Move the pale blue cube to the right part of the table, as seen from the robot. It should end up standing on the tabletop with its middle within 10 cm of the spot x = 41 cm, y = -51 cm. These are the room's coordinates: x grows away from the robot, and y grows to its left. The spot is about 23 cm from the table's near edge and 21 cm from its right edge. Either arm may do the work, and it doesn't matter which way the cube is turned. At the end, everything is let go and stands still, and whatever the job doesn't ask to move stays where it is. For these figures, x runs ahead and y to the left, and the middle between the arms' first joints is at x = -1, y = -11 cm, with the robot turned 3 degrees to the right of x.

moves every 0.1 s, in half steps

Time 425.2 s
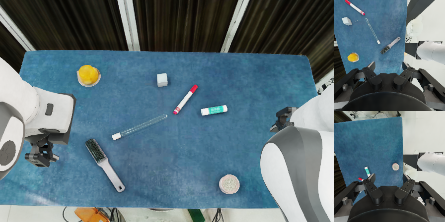C570 R564644277499600499492499400085e555558160 L436644282499600498496498400085e431558165

R485506520500498500500
R469512537500494500500
R438526576500492500500
R409540609498490499500
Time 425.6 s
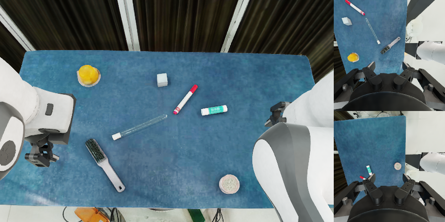C570 R560645282500600501496501400085e556556164 L436644282499600498496498400085e431558165

R389550631496492500500
R381560645495492502500
R381564650492494503500
R383568650494494504500
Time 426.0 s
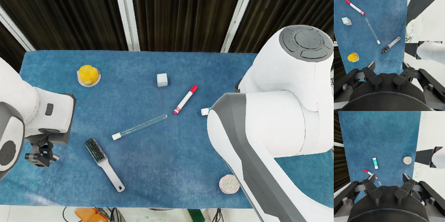C570 R544652300501600502502502400085e555551186 L436644282499600498496498400085e431558165

R385570651494494504500
R385570651495494502500
R385574649495494502500
R387576650496494500500
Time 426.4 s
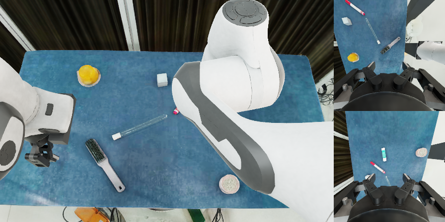C570 R527660320499600501506501400085e553553211 L436644282499600498496498400085e431558165

R392584650496494498500
R392590648496494498500
R396600645498494499500
R397606643498494499500
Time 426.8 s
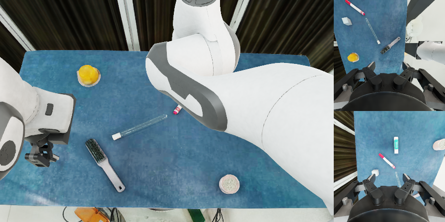C570 R512672339499600500511500401085e548562234 L436644282499600498496498400085e431558165

R404620636498494499500
R409632629499494497500
R431630603
R449622581
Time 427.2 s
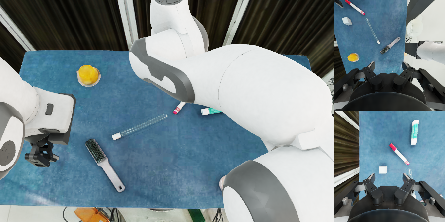C570 R499689353499600499515500401085e543577252 L436644282499600498496498400085e431558165

R472598557
R487574542
R495542528
R498520521
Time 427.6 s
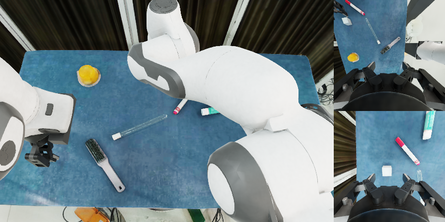C570 R497700358499600499515499401085e540586259 L436644282499600498496498400085e431558165

R498508514
R499504513
R501506509
R501508507
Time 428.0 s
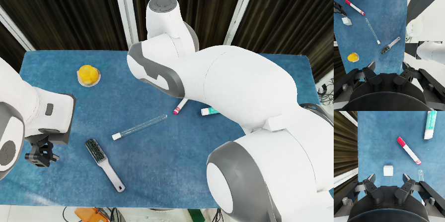C570 R496699359499600500515500401085e540587260 L436644282499600498496498400085e431558165

R502508505
R501508503
R501504503
hold
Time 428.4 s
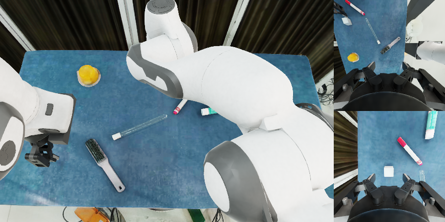C570 R496701359501600500514500401085e539587260 L436644282499600498496498400085e431558165

hold
hold
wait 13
R498524499
R496548500
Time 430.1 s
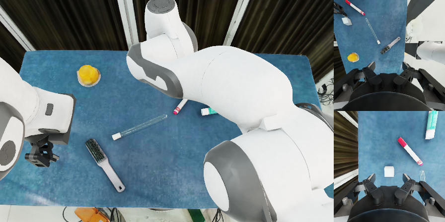C570 R497701360501600500514500401085e539588261 L436644282499600498496498400085e431558165

R496562500
R496570505502498501500
R495560513
R496548516
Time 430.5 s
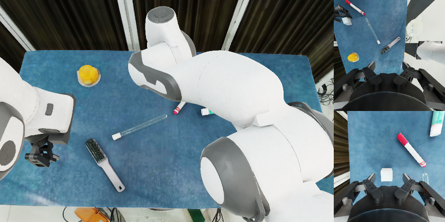C570 R497710358501600498515497401085e539591262 L436644282499600498496498400085e431558165

R495530517
R494518519
R494510519506498502460
R494506519506498502460
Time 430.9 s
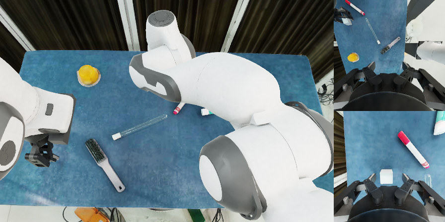C570 R497712358501600498515497401077e539593263 L436644282499600498496498400085e431558165

R495506517506498502460
R495506517506498502460
R495508517506498502460
R496508514504498502460
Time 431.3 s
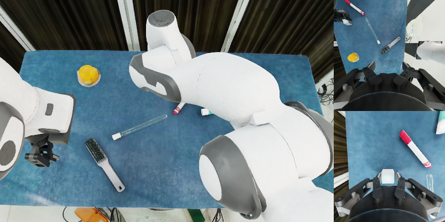C570 R496712359500600499515499401039e538593264 L436644282499600498496498400085e431558165

R498506510502498501460
R498504506502498501465
R498504504500498500466
R500504500500500500466
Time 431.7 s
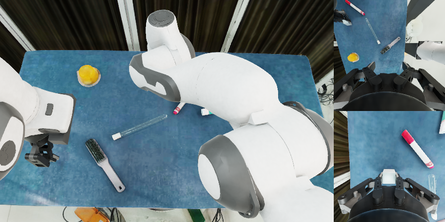C570 R496713360500600500515500401034e538594264 L436644282499600498496498400085e431558165

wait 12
R501482498
R501460498
R504422495
R510384491
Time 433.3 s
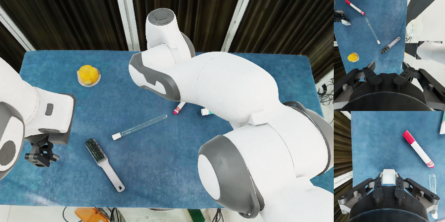C570 R496710362500600501515501401034e539593263 L436644282499600498496498400085e431558165

R539352469
R566334445
R605360414
R635396385493500501490
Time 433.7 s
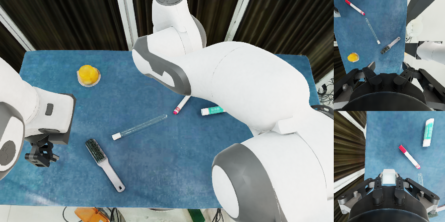C570 R504692361501600503515503401034e543582257 L436644282499600498496498400085e431558165

R652438364491500501490
R658466356493500501490
R654478354
R651480357
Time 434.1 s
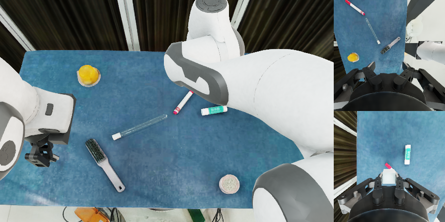C570 R528688348501600500515500401034e551569246 L436644282499600498496498400085e431558165

R648478358
R645474361
R642474362
R641474364
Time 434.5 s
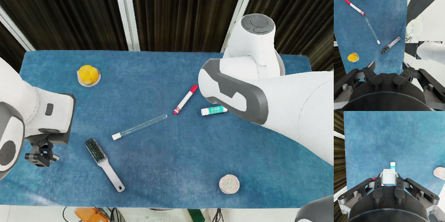C570 R551688333501600499515499401034e558561235 L436644282499600498496498400085e431558165

R639476365
R637478369
R635482370
R631486373
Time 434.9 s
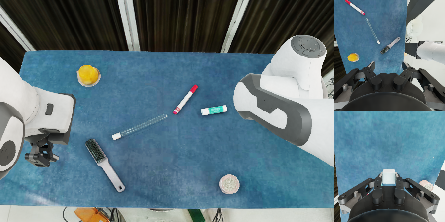C570 R575688318501600499515499401034e562556225 L436644282499600498496498400085e431558165

R622514380
R613540387
R577574409
R547598429
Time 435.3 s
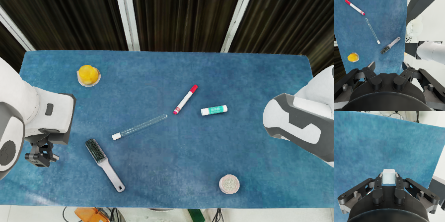C570 R594694305502600500515500401034e566556222 L436644282499600498496498400085e431558165

R517602455
R498598473
R492578484
R491558490
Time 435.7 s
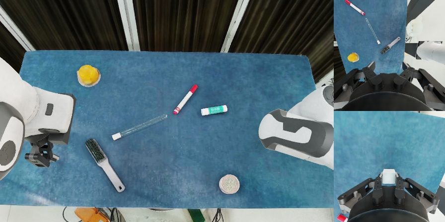C570 R596709301501600500516499401034e569560231 L436644282499600498496498400085e431558165

R490534492
R492518494
R493504497
R492496499
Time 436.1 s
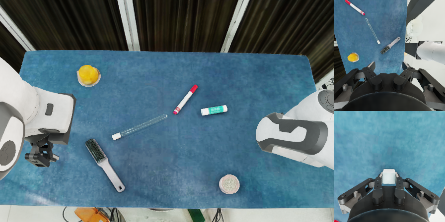C570 R596713301502600499516499401034e570562234 L436644282499600498496498400085e431558165

R491496496
R491498496
R490498494
R490498494
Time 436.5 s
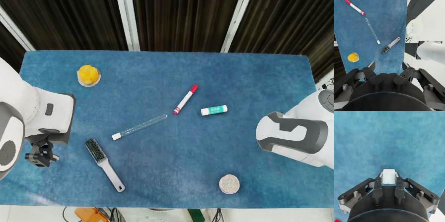C570 R596713302501600500515500401034e570562234 L436644282499600498496498400085e431558165

R492498494
R494498493
R497498492
R499496493
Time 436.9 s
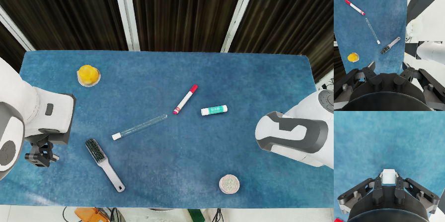C570 R595713301500600500515500401034e570562234 L436644282499600498496498400085e431558165

R499496493
R499496493
R499496493
R499496493
R500496496
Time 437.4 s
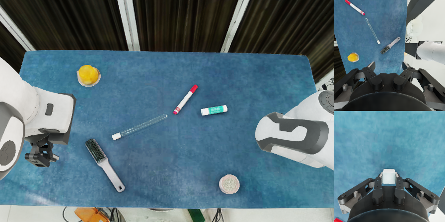C570 R595713301500600500515500401034e570562234 L436644282499600498496498400085e431558165

hold
R501496503
R500496504
R500498504
R500498504
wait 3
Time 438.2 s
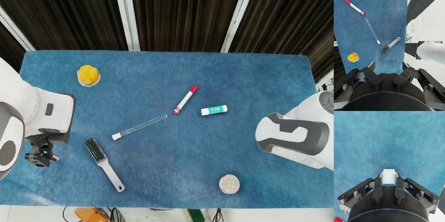C570 R595712300500600500515500401034e570561233 L436644282499600498496498400085e431558165

R501500503500500500521
R501500503500500500521
R501500503500500500521
R501500503500500500514
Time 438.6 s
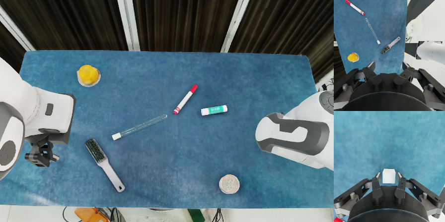C570 R595712300500600500515500401052e570561233 L436644282499600498496498400085e431558165

R501500503500500500505
hold
hold
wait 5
R500478500500500500530
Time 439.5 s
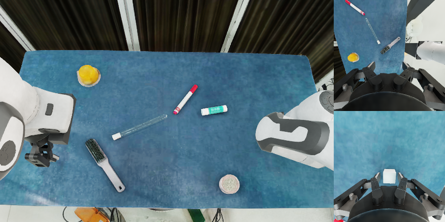C570 R595712301500600500515500401057e570561232 L436644282499600498496498400085e431558165

R500454500500500500530
R499406497500500500527
R498366495498500499518
R499356493498500499509
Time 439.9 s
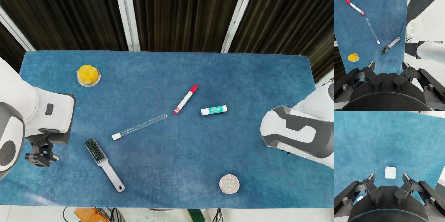C570 R595701302499600500515500401085e568557226 L436644282499600498496498400085e431558165

R499362491
R499394487
R501424483
R502460484
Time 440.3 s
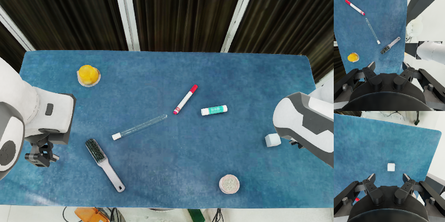C570 R594685302499600501515502401085e564553213 L436644282499600498496498400085e431558165

R504484484
R504498486
R505504487
R505504487
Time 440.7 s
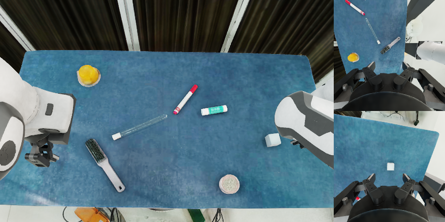C570 R594683302499600501516501401085e563552211 L436644282499600498496498400085e431558165

R505502489
R503502493
R500500496
hold
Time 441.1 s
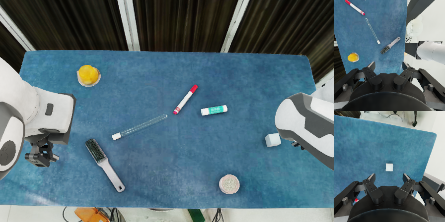C570 R595684301500600499516499401085e563552211 L436644282499600498496498400085e431558165

hold
hold
hold
hold
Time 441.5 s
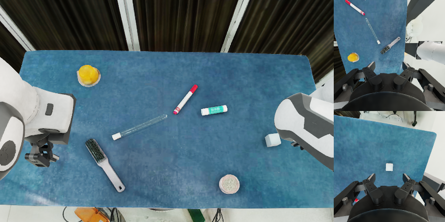C570 R595684301500600499515499401085e563552211 L436644282499600498496498400085e431558165

hold
hold
hold
hold
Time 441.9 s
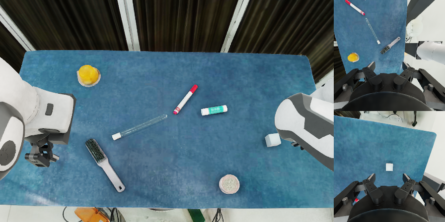C570 R595684301500600500515500401085e563552211 L436644282499600498496498400085e431558165

hold
hold
hold
hold
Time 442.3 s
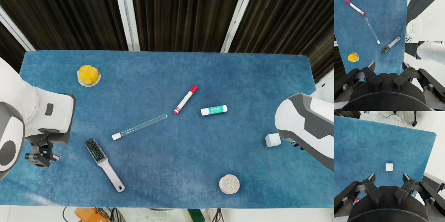C570 R595683301500600500515500401085e563552211 L436644282499600498496498400085e431558165

hold
hold
hold
hold
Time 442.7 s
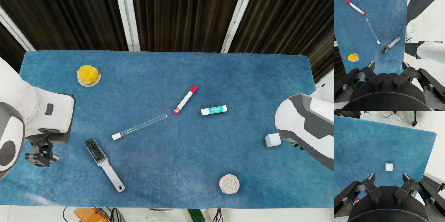C570 R595683301500600500515500401085e563552211 L436644282499600498496498400085e431558165

done
